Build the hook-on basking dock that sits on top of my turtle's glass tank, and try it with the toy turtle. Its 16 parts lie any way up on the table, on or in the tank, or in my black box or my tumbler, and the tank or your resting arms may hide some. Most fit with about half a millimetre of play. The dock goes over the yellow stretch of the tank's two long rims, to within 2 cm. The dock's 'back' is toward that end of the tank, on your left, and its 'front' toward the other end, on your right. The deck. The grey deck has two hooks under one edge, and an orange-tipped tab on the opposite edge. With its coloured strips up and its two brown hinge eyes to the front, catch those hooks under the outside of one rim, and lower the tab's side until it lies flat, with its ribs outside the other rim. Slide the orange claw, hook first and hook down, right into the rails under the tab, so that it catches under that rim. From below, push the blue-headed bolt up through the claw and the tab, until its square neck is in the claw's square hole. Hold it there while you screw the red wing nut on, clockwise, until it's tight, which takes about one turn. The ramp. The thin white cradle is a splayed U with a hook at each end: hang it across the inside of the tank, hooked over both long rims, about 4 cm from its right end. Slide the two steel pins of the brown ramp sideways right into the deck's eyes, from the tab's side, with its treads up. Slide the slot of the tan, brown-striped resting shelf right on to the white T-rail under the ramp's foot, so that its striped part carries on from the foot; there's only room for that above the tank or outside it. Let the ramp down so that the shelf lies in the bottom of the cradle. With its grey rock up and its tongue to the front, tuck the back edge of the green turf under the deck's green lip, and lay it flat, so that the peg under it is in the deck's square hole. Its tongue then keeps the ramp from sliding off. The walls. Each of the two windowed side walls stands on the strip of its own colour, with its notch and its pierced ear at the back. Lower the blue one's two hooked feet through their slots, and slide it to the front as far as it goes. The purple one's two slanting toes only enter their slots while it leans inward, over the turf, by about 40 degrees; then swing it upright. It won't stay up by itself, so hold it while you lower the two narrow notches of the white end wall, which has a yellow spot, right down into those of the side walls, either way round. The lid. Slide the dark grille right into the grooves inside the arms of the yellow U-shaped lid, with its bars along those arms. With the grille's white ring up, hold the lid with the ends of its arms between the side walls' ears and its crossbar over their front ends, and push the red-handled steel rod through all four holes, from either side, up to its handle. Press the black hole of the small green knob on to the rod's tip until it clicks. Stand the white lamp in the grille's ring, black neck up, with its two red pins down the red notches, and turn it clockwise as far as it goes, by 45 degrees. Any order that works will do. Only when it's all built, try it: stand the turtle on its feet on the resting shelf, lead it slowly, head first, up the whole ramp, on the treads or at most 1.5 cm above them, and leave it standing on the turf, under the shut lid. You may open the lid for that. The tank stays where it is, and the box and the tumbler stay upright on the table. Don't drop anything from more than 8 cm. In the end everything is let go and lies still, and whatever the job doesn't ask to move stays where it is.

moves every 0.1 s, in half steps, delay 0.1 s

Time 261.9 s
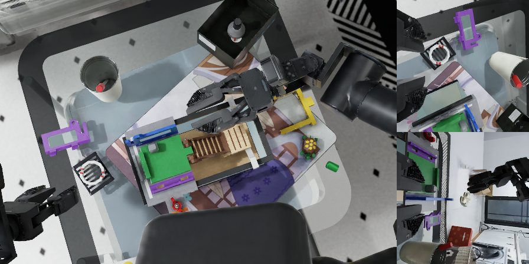C578 R496746308410525466463494593020e604688279 L430757276529584545595468498037e387649187

R517478513519486506500 L499544548488488513500
R518478511522486504500 L496548549485486514500
R516478511520488504500 L499544546486488513500
R518478511519488506500 L501544548488488513500
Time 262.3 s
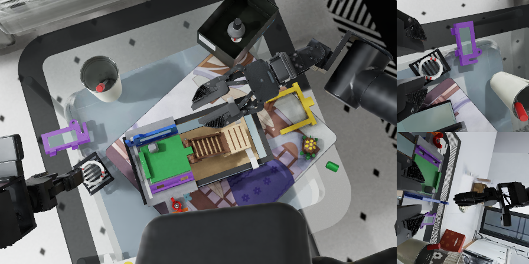C578 R499741310412527460454479586020e604687281 L429766285515591538597479511037e388658201

R518478511521486506500e492502506 L496550549487486515500e524556567
R516480511519486506500 L502544544488488513500e528554562
R515476513517488507500 L502546542486486513500
R518478511519486506500 L499550548485484514500
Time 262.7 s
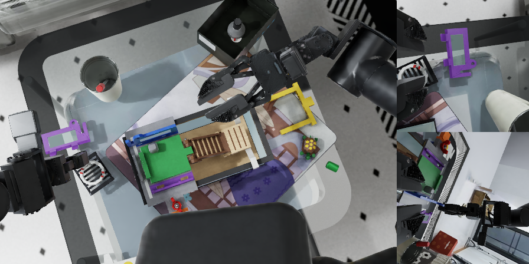C578 R503736311416529455447466577020e602687283 L426777294500595530597493522037e393667214

R516478511519486506500 L501546546486486513500
R518474511522484509500 L503524526492494506500
R523470513526480510500 L505506506
R524466517526480510500
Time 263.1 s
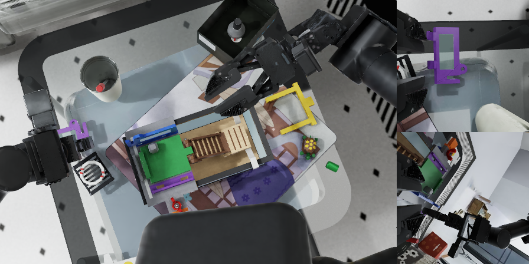C578 R507731312420532449440451563020e599686286 L426782300493597524596499528037e398673224

R522464517526480512500
R513480512515488506500
R509484511513490506500
R514480508516486509500
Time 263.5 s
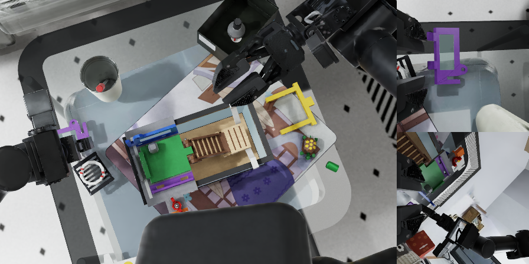C578 R511726314425534444437439548020e595684289 L427782300493597524596499528037e398673224

R514478510516488509500
R508490507510494503500
R507492506506494502500
R507490504507492504500
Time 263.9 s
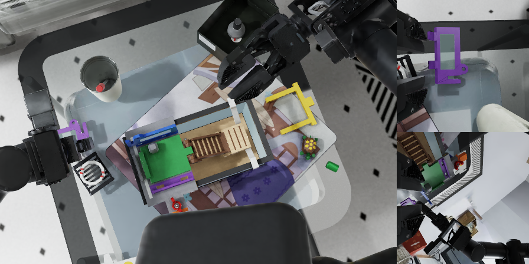C578 R513722315427536442436433538020e592684291 L427782300493597524596499528037e398673224

R507490504509492505500
R509492505510492503500e493484517
R507490506509494505500e494480519
R509492505508494502500
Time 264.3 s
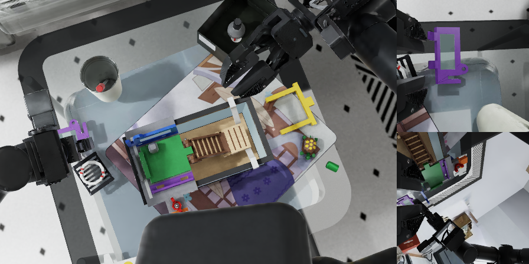C578 R514720316429537440437428530020e590682293 L427782300494597524596499528037e398673224

R508498502
hold
hold
hold
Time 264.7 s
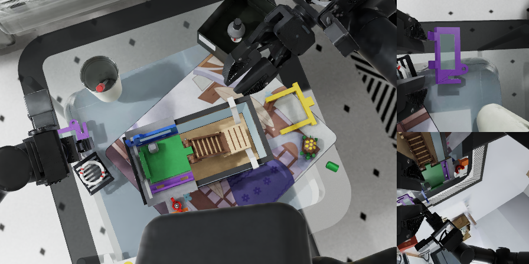C578 R515719317430538439437428528020e590681295 L427782300494597524596499528037e399673224

L498520506
L497540512
L499540512
L497528510
L497522510
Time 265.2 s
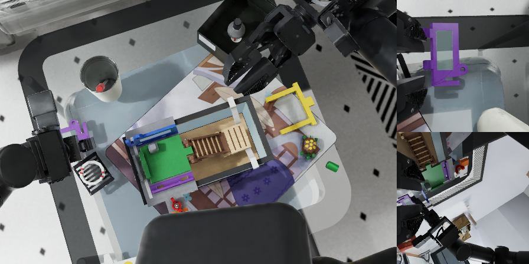C578 R515719317430538439437428528020e590681295 L426789302494597524596499528037e401676227

L498522508
L500514506
L499504504
L499500504502500501463
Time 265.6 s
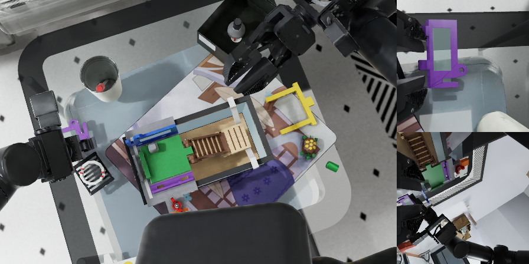C578 R515719317430538439437428528020e590681295 L426792302494597523596499528037e402677228

L499498504502500501463
L499500502502500501474
L499500504502498501485
L499500504502500501485
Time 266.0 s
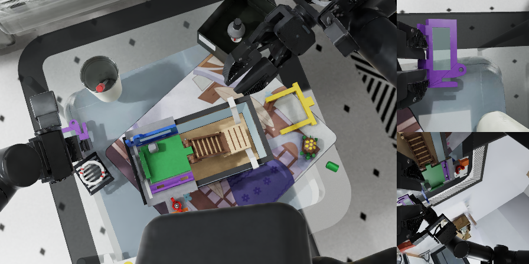C578 R515719317430538439437428528020e590681295 L426792302493597524596499528016e402677228

L499498502500500500485
L499482502
L499464502
L498452508
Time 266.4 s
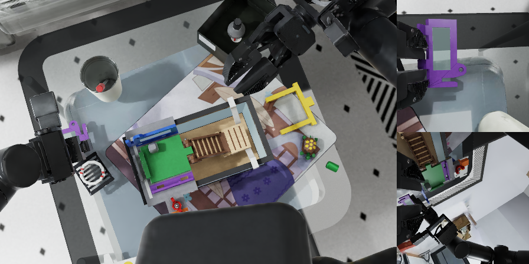C578 R515719317430538439437428528020e590681295 L426789301493597523596500528016e401676227

L499452510
L499470510
L500486508
L498496506
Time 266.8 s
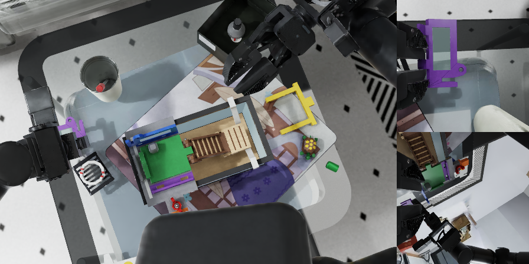C578 R515719317430538439437428528020e590681295 L426783302493597524596500528016e399674226

L498496506
L498496506
L500496506
L498496506
L498496506
L500496506
L500496506
L500496506
L500496506
L500496506
L500498506
L499498504
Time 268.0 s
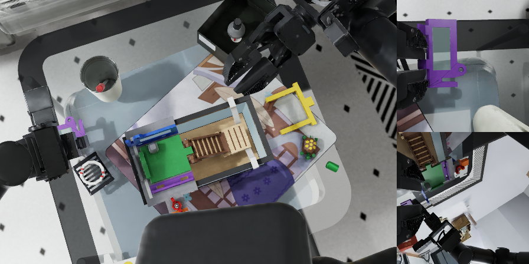C578 R515719317430538439437428528020e592680294 L426783302493597524596500528016e399673226

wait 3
R477500479505502489500 L509476498500514494490
R455498460511504478500 L518452495497528489490
R466488467510500486500 L506460500498522493490
R463502462505496497500 L508460500498522493490
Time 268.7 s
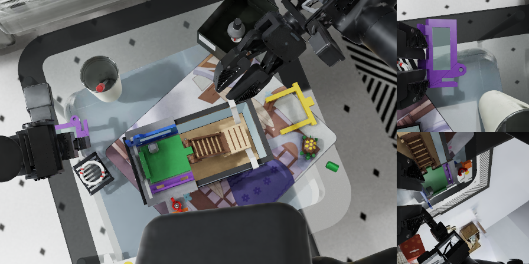C578 R509719312433548443430433526020e597678293 L429777302502597523599494516016e397669226

R456528458 L517452492495530488490
R468520466 L509462498498522493490
R488504484 L506460500498522493490
L519450491496532486490
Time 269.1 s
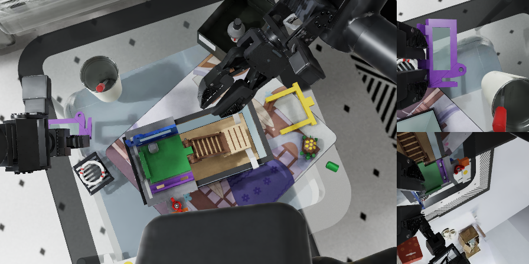C578 R504723307434548443430434525020e598679292 L433769300514597518599486498016e395663227

L516436496500536485490
L516436496500536485490
L516436496500534485490e495478503
L518436497502534486490e494480500
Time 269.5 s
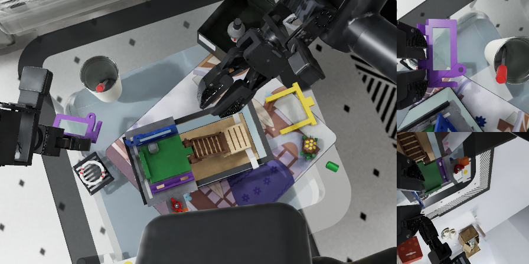C578 R504723306434548443430434525020e598679292 L437756299530595511592474472016e394657229

L521436498505534483490
L520438497507534483490
L519444493507534483490
L524448490507534483490
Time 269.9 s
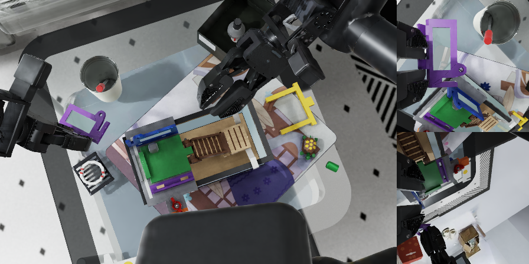C578 R504723306434548443430434525020e598679292 L443742298546589505578463449016e392653228

L528456489507534483490
L534464489509534482490
L542476485510532480490
L547484482511530478490
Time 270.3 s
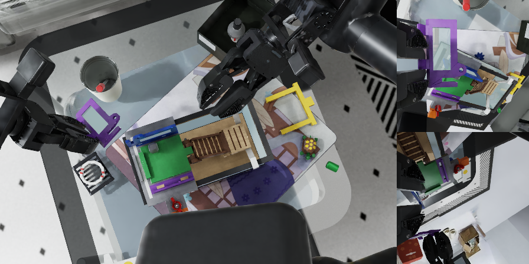C578 R504723306434548443430434525020e598679292 L450734296559581498557458429016e391650227

L554494478511530478490
L559504476511530478490
L564506475513530477490
L566506475513528477490e507538496
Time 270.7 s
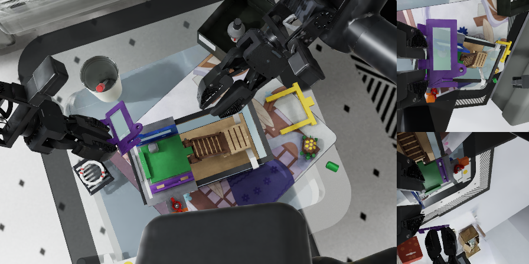C578 R504723306434548443430434525020e598679292 L462732292570571492532458415016e391653226

L564506473514526475490e510542495
L567502478516526473490
L537504486508514486490
L532504489508512488490
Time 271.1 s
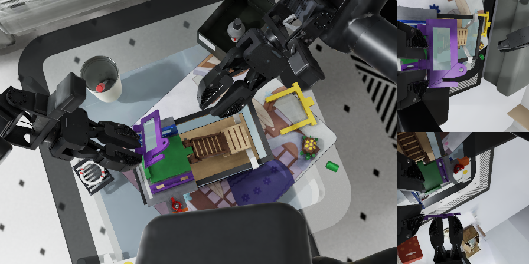C578 R504723306434548443430434525020e598679292 L474732288579560485512462408016e393659225

L539502488511516482490
L542504485509514484490
L522504490505508491490
L517502492504506493490
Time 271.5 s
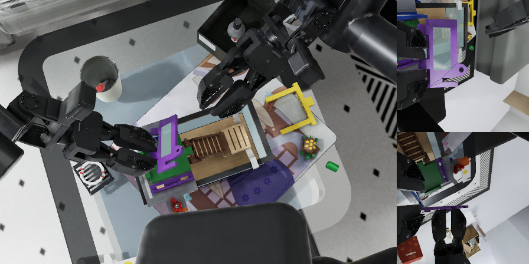C578 R504723306434548443430434525020e598679292 L480732286583553482500468405016e394663226

L521504494505508491490
L523502492505508491490
L516504494504506493490
L514502494504506495490
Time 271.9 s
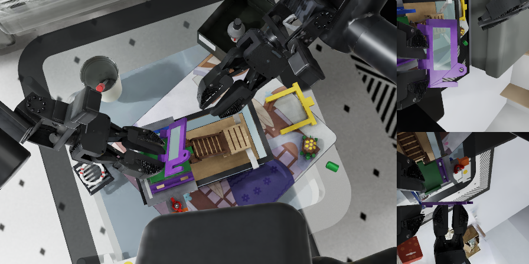C578 R504723306434548443430434525020e598679292 L484732285585549480494472404015e396665227

L516502494504506495490
L516500494504506493490
L512502495504504495490
L507502498
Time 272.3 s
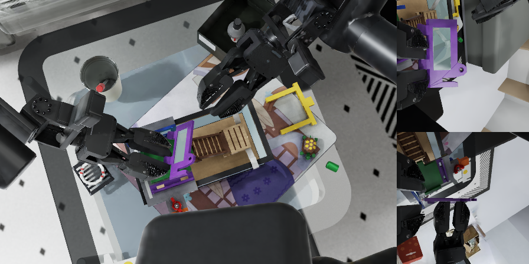C578 R504723306434548443430434525020e598679292 L487732284586546478489475404016e397667228

hold
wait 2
R488508490501502498500
R478514483
R477512479
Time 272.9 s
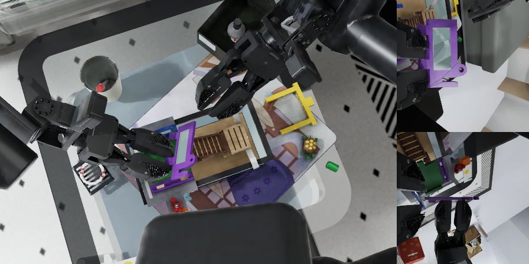C578 R502724305434549444429434526020e598679292 L487732284586546478489475404016e397667228

R487506488
R488506490
R488506490
R487506488
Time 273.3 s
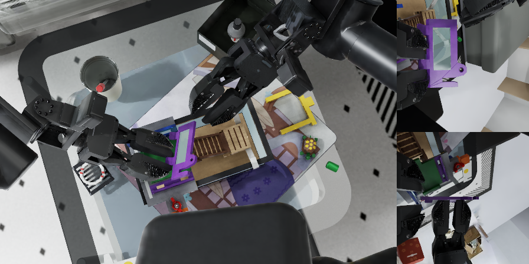C578 R499726303434549444429434526020e598681291 L487732284586546478489475404016e397667228

R492504493
R492504493
R490504491
R489506488
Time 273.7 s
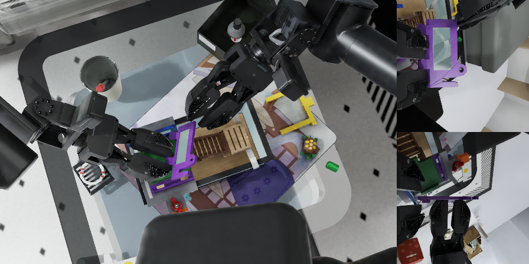C578 R497727301434549444429434526020e597682290 L487732284586546478489475404016e397667228

R490506491
R493502494
hold
R498500499500500500480
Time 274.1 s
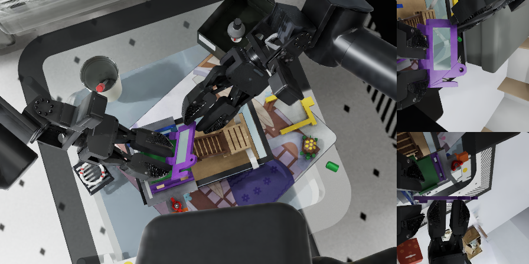C578 R496728300434549443429434526020e597682290 L487732284586546478489475404016e397667228

R500500500500500500480
R500500500500500500487
R500500500499500502495
R500500500499500502495
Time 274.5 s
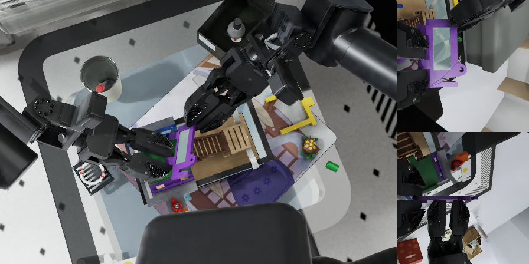C578 R496728300434549443429434525006e597682290 L487732284586546478489475404016e397667228

R498500499500500500495
hold
hold
hold
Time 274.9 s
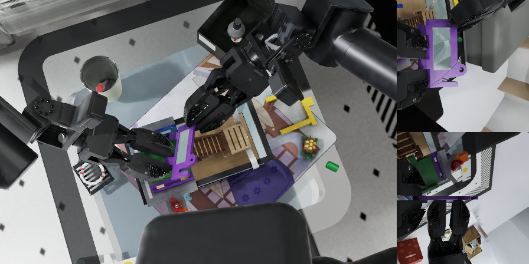C578 R496728300434549444429434526006e597682290 L487732284586546478489475404016e397667228

hold
L500500500500500500514
L500500500500500500513
L500500500500500500511
L500500500500500500505
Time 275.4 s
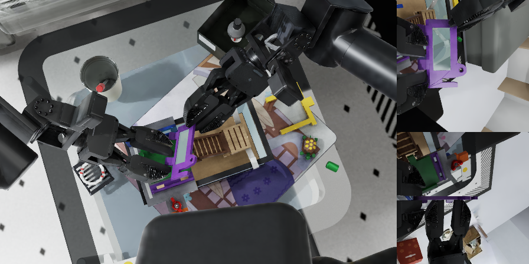C578 R496728300434549443429434526006e597682290 L487732284586546478489475404026e397667228

hold
hold
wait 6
R502498501 L473486507
L449474512
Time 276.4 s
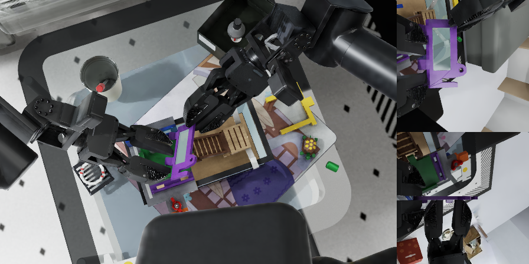C578 R496728300434549444429434526006e597682290 L486731283586546477488475404028e396666227

L458480515
R499504498489506488495 L472482488487494509511
R498508493480512475495 L471476462474492517511
R498510487479512471495 L463474454472490523508
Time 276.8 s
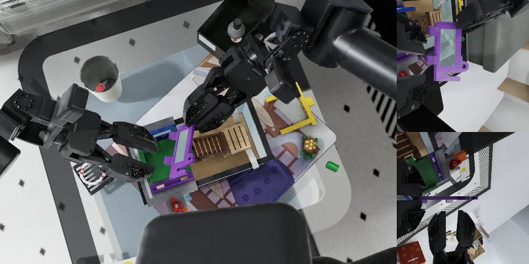C578 R496729300435551443425443534006e598681290 L478727282584549476494465406035e393661224

R496508484481512472495 L466476453472488523500
R496508484481512472495 L465482450472488523500
R498508485481512472495 L462486451472488523500
R498508485481512472495 L462490451472488523500
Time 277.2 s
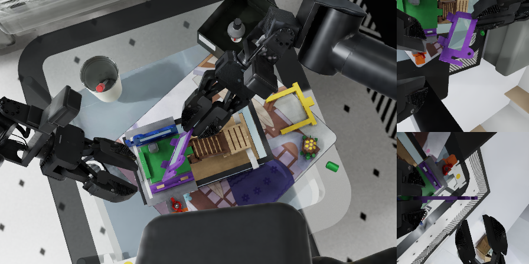C578 R495731298441556441419466548006e601679291 L471723272577557473509447416038e389654219

R496508486479512471495 L463492449474486524500
R496508486481512472495 L463496449474486524500e493488475
R496508486481512472495 L461500449474486524500e494492479
R496508486481514472495 L468506453477484522500
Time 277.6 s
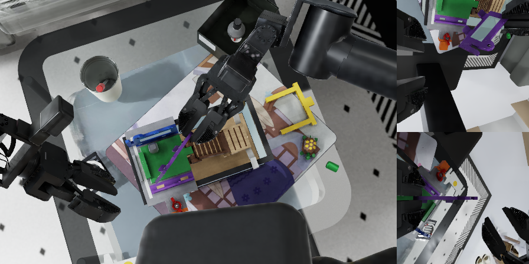C578 R495733295448559438420491559006e600678292 L463722262570565468528435429038e388650216

R495508488483514472495 L469510456476484524500
R496508486484514470495 L471518462476484524500
R496508486484514470495 L476526468478484525500
R496506486484514470495e477506508 L481536474478482525500
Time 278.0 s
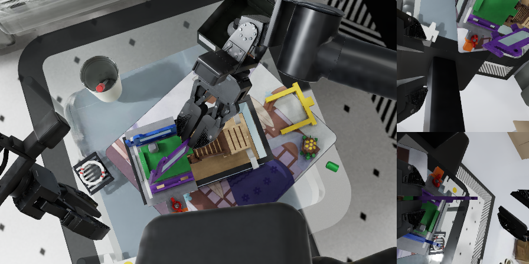C578 R494735293454562436428516568006e597677294 L456727254561571466549432445038e388650216

R495508488486514471495e475508507 L484542477478482525500
R493508488486516471495 L489550482478482525500
R495508488486516469495 L492556485478482525500
R495508488488516469495 L494558484479480523500e515512536
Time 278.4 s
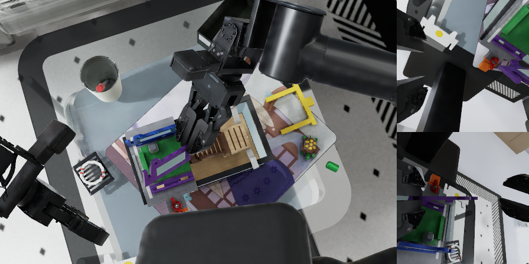C578 R493737290461564434443539572006e591677296 L453737250551577462568437463038e390653221

R495508488488516471495 L494560484481480524500e513502535
R495508490486514469495 L488562484480480527500
R494510492486516469495 L490562483480478527500
R496510493486516469495 L490562483482478526500
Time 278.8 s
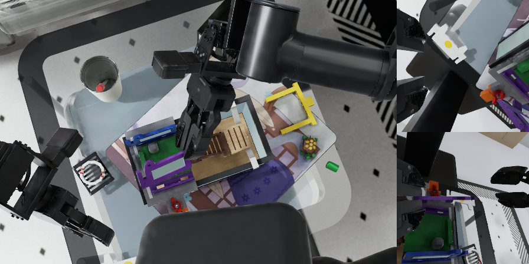C578 R492739288468566432462557573006e584677299 L452750248542581460584448482038e393656227

R498512493487518467495 L489562482484478527500
R497506497493510481495 L490562483486478527500
L491562481486478527500e513508520
R503502503 L491564481485478529500e513514518
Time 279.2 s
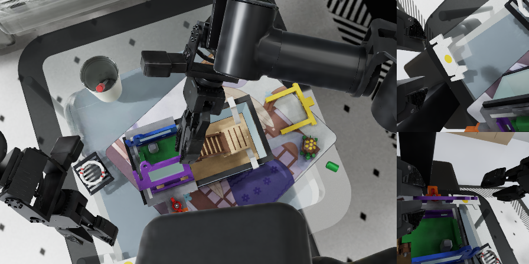C578 R492740287472566430476565572006e577677300 L450763246533585458593465502038e395659231

L487562482487478530500
L496536484492488514500
L496532484492490512500
L495538490492486519500
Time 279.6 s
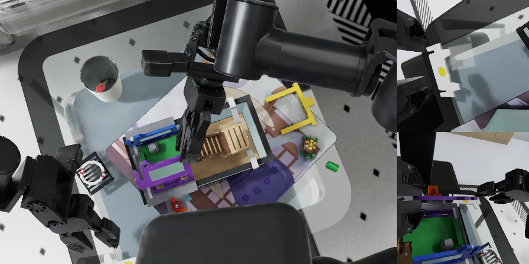C578 R492740287472566430476565572006e577677300 L448772245525586456597480515038e397662233

L494540484491486518500
L498522487495492509500
L498518491496494507500
L496520493495494509500
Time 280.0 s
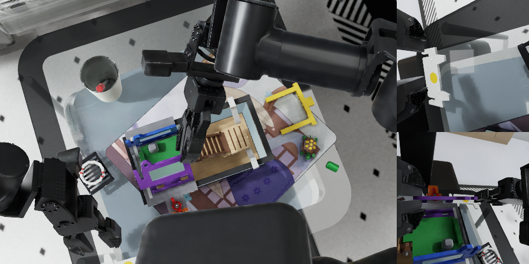C578 R492740287472566430476565572006e577677300 L447777243520587455597490523038e398664234

L498520491495494509500
L498518491496494507500
L498516493496496505500
L496516493498496506500
